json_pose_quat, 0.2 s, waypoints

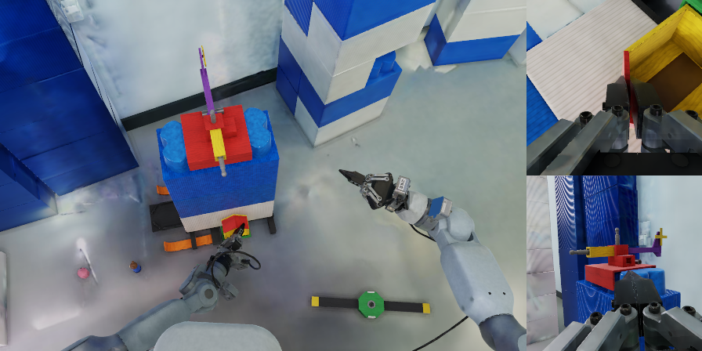R 497 -229 581, 34 91 24, 93 -36 6, 0. L 495 13 128, 84 -34 -42, -15 61 -78, 4. Camera 52 -42 1570, 40 0 -92, 4 -100 2
{"right": {"position": [0.497, -0.229, 0.581], "rotation": [0.429, -0.495, -0.369, -0.659], "gripper": 0.000}, "left": {"position": [0.495, 0.013, 0.128], "rotation": [0.408, -0.273, 0.798, -0.349], "gripper": 0.004}}

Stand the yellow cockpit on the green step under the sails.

{"right": {"rotation": [0.428, -0.496, -0.369, -0.659]}, "left": {"position": [0.494, 0.014, 0.125], "rotation": [0.407, -0.274, 0.799, -0.348], "gripper": 0.000}}
